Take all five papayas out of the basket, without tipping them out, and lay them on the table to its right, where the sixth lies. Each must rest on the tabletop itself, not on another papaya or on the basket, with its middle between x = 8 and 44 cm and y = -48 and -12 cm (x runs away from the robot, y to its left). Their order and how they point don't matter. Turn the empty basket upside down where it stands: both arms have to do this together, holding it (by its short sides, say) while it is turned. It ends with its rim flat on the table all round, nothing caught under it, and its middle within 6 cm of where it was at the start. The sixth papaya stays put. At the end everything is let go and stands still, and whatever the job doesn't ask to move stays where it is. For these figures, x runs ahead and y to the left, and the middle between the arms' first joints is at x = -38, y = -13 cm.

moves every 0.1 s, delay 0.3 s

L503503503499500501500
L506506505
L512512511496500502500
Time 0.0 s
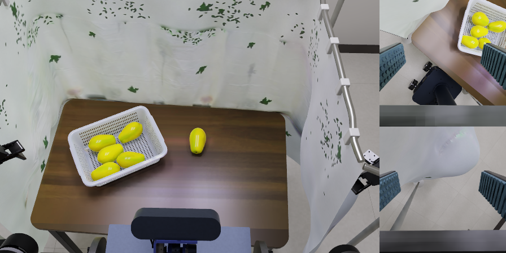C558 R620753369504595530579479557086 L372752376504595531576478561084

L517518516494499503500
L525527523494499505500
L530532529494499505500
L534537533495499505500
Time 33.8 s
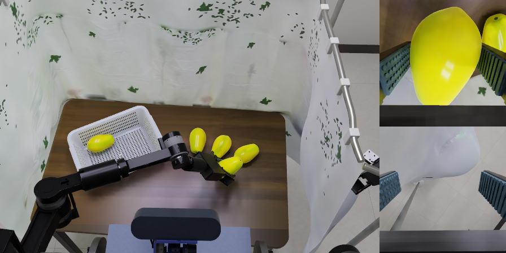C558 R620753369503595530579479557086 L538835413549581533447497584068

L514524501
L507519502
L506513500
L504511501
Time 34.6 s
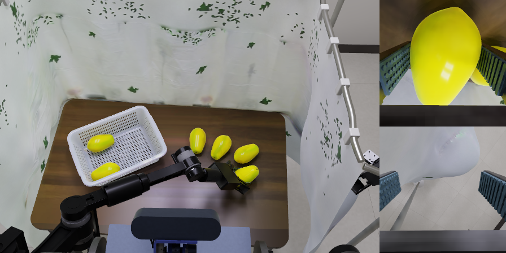C558 R620753369503595530579479557086 L553851413555577532450500587069

hold
hold
hold
hold
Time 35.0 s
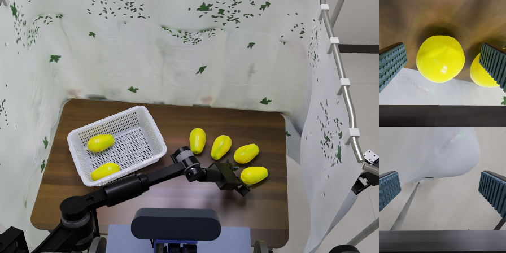C558 R620753369503595530579479557086 L553851413556577532450500587082

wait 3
L498494499
L496488497
L488478495500500501500
L479469498500500502500
L465470504501500505500
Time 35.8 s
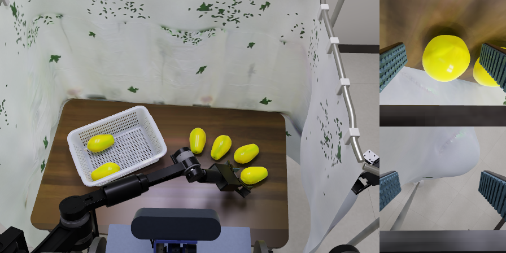C558 R620753369503595530579479557086 L554850411556577531451501587082

L449477512501499508500
L444481512501500509500
L439484515501500509500
L439484515500500509496
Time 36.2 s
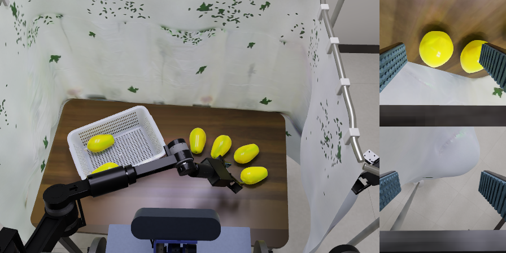C558 R620753369503595530579479557086 L542838411552580532451498587082

L439484515500499510500
L438486516501499510500
L439488514501499509500
L437490516501499509500
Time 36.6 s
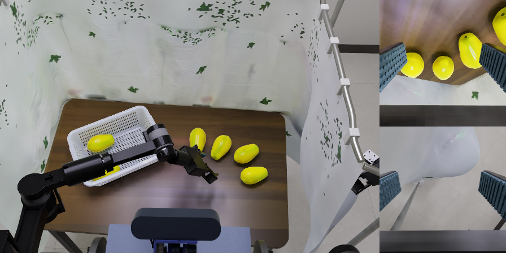C558 R620753369503595530579479557086 L520832417542585532451491587082

L438492514501500510500
L438495514500499509500
L437498515500499509500
L437499514501499509500
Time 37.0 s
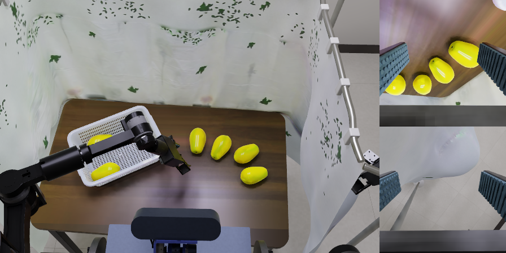C558 R620753369503595530579479557086 L494827423529590534453482587079

L437500514501499509500
L438500514500499510500
L438500513500499510500
L439503513501499509500
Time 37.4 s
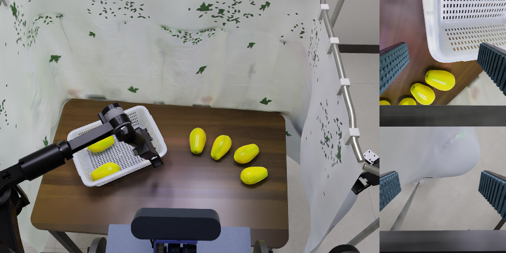C558 R620753369503595530579479557086 L464826430514593535457474586079

L438506514501499509500
L438511513500499509500
L439514513501499509500
L448515511501499508500
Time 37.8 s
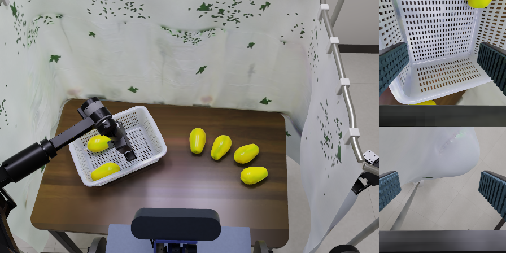C558 R620753369503595530579479557086 L438826438501593537461466586079

L457515509500499507500
L471511506500500505500
L484507503
L493504501
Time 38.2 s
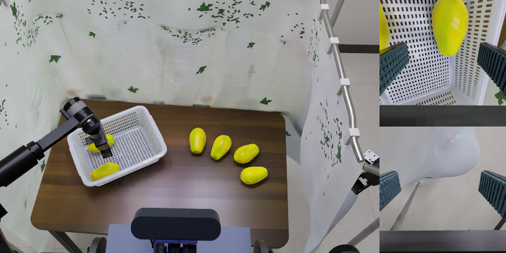C558 R620753369503595530579479557086 L414831444488592538465460585079

L498501500
hold
hold
L500505502500499499500
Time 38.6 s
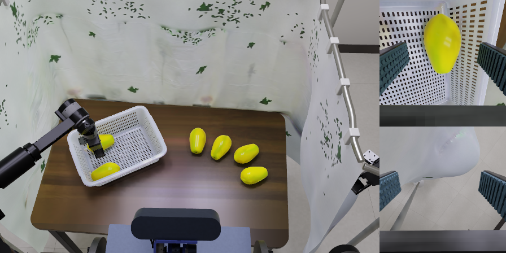C558 R620753369503595530579479557086 L407834445485591538466459585079

L499509503499498498500
L498518506498498496500
L497526509498498494500
L496528510499498496500
L497527509
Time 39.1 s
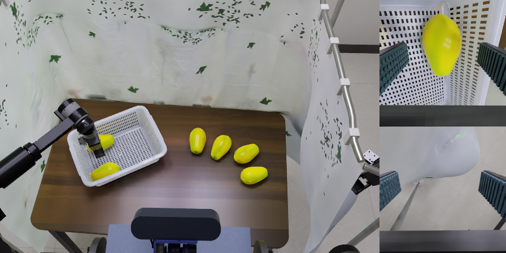C558 R620753369503595530579479557086 L407836446486591538464460584079

L500521503498500498500
L503516497497500498500
L502513498497500499500
L502512499
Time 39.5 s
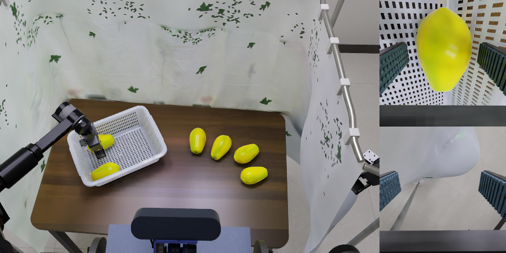C558 R620753369503595530579479557086 L406848450491593535460464584079

L502506499499500499495
L500502499500500499495
L500500500500500500495
L500500500500500500490
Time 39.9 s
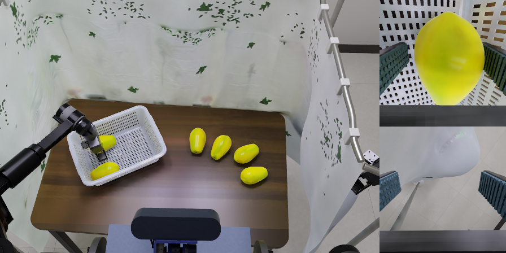C558 R620753369503595530579479557086 L407854449492594532460468586078

L499500500500499500490
L499500500500500500490
L501500500500500500490
L500500500500500500495
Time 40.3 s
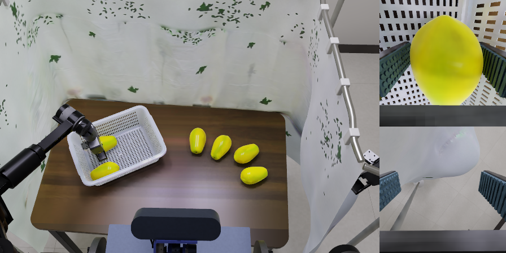C558 R620753369503595530579479557086 L407854449493595532460468586069

L499500500500500500495
L500500500500500500495
L500500500500500500505
hold
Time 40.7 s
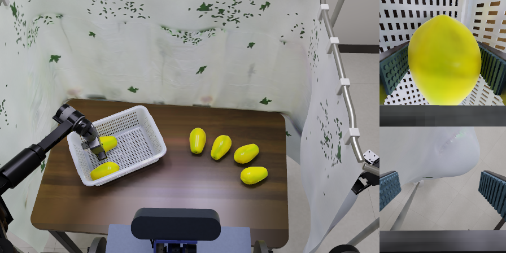C558 R620753369503595530579479557086 L407854449493595532460468586066

hold
L500494500
L500487500
L502473500
L504462500
L516458497499500498500
L527457493499500497500
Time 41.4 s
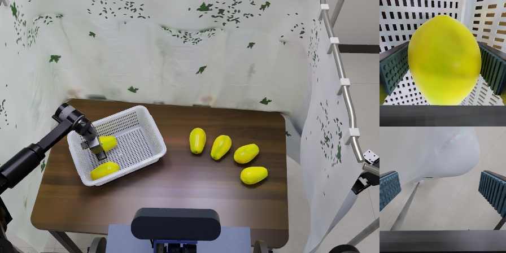C558 R620753369503595530579479557086 L407851448493595531460469586066

L541464489499501496500
L551471487498501494500
L557478486498501494500
L558485485498501494500
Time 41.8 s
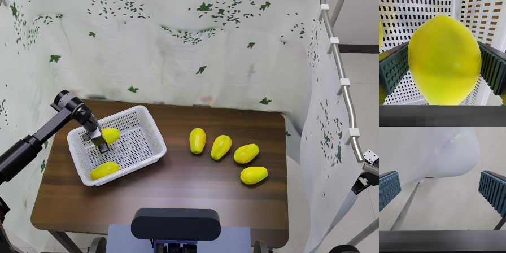C558 R620753369503595530579479557086 L415833446496595530459471586066

L560492484498501494500
L562497484498501495500
L561500484498501495500
L561501483498501494500
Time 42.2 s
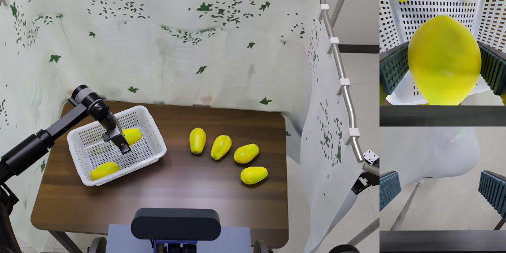C558 R620753369503595530579479557086 L439825439505596527457478588066

L562504483498501494500
L560506483498501494500
L560510483498501494500
L560513483498501494500
